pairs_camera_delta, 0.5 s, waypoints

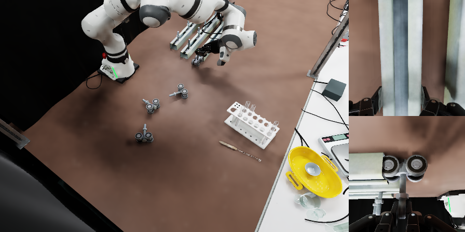R 141 -389 1228, -71 -4 70, -52 70 -49, 12. L 369 -656 1481, 7 58 81, -84 -40 36, 57. Camera 870, -7 -58 -81

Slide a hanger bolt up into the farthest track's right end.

R: position x=+20 y=-27 z=+17 rotation rx=+0.1 ry=-0.3 rz=+0.5 grip=-12 | L: position x=+0 y=+0 z=+0 rotation rx=+0.0 ry=+0.1 rz=+0.0 grip=-27
